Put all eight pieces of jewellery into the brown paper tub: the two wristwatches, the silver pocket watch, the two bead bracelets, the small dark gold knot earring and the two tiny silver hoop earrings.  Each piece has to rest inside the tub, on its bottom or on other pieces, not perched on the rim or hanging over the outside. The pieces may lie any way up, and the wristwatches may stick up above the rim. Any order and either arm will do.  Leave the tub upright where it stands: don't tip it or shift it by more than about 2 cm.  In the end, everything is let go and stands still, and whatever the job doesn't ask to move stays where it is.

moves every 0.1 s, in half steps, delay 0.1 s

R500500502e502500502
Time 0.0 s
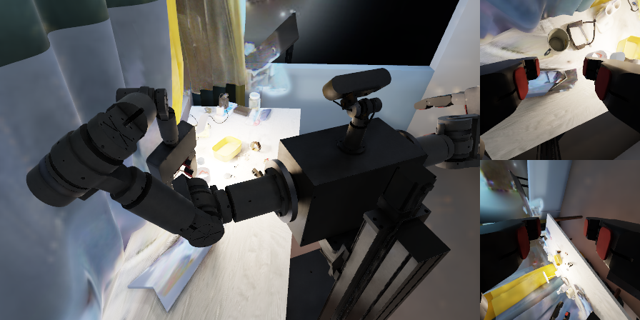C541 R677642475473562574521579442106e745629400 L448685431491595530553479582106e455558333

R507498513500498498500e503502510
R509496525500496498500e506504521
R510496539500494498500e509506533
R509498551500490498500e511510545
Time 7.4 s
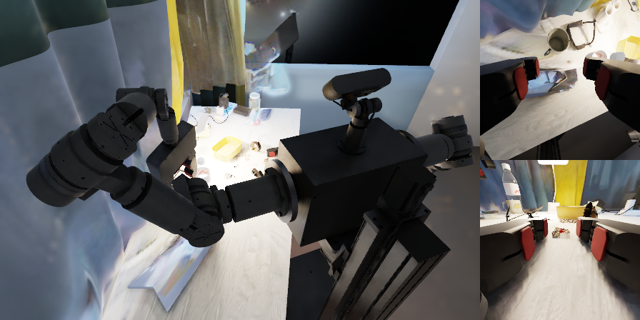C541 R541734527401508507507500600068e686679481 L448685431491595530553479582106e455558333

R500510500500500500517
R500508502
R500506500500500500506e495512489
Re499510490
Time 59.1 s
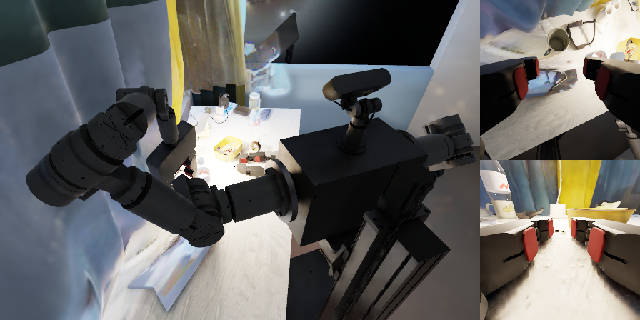C541 R503735518401504510510501599053e657693467 L448685431491595530553479582106e455558333

R494498501
R492498497500500500510
R494496499
R496498502
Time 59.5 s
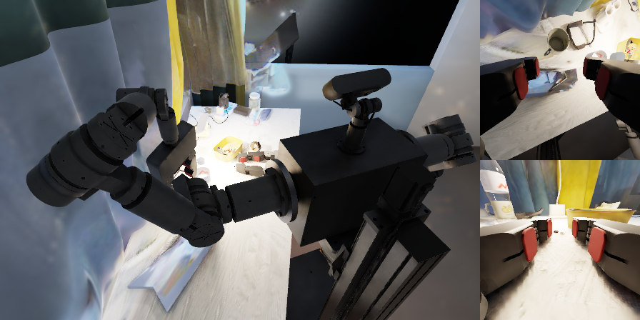C541 R502735519401504510510500599045e655693466 L448685431491595530553479582106e455558333

R498498502500500500515
R498500500
R498502500
R500502500500500500518
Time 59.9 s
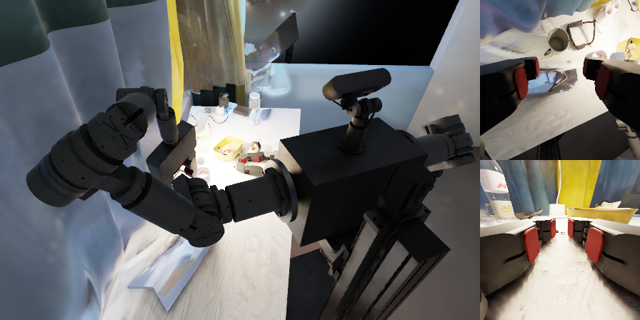C541 R501735519401504511511501599047e654693466 L448685431491595530553479582106e455558333

hold
R498500500500500500507e489502493
R498502500500500500509e485502490
R500502498
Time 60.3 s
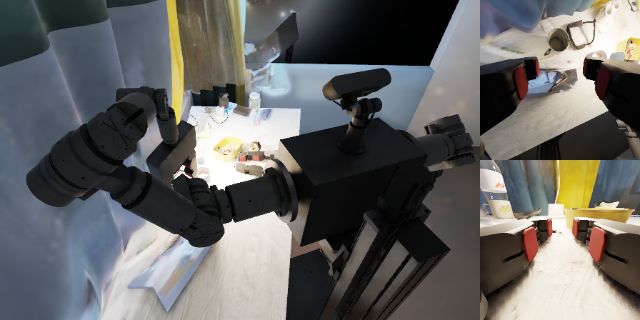C541 R501735520401504511511501599048e653693466 L448685431491595530553479582106e455558333

R500502498500500500511
hold
hold
R500500500500500500506
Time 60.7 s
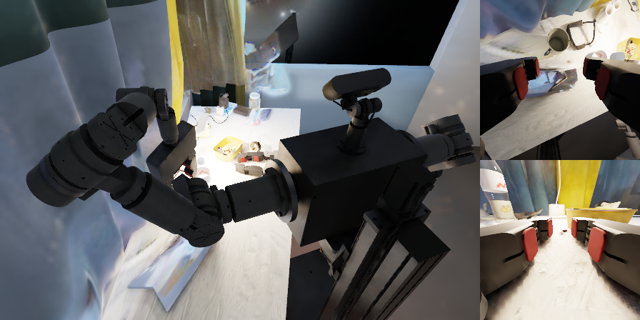C541 R501735519401504511511501599053e652693465 L448685431491595530553479582106e455558333

hold
R500500498500500502511
hold
R500498500500500500506
